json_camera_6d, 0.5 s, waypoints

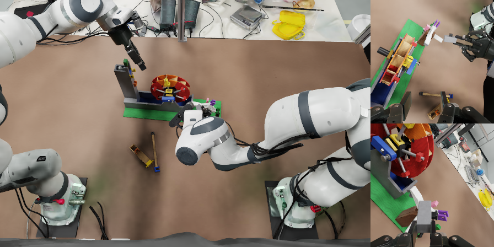R 70 -42 987, 19 -41 89, 65 -62 -43, 22. L -174 -237 907, 44 65 61, 27 56 -79, 48. Camera 1092, 2 -44 -90
{"right": {"position": [0.070, -0.042, 0.987], "rotation": [-0.733, -0.664, -0.149, 0.653, -0.625, -0.427], "gripper": 0.022}, "left": {"position": [-0.174, -0.237, 0.907], "rotation": [0.855, -0.513, -0.074, 0.266, 0.558, -0.786], "gripper": 0.048}}

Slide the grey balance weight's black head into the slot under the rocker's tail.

{"right": {"position": [0.019, -0.010, 1.085], "rotation": [-0.730, -0.678, -0.088, 0.444, -0.372, -0.815], "gripper": 0.000}, "left": {"position": [-0.174, -0.236, 0.909], "rotation": [0.854, -0.514, -0.077, 0.262, 0.553, -0.791], "gripper": 0.048}}
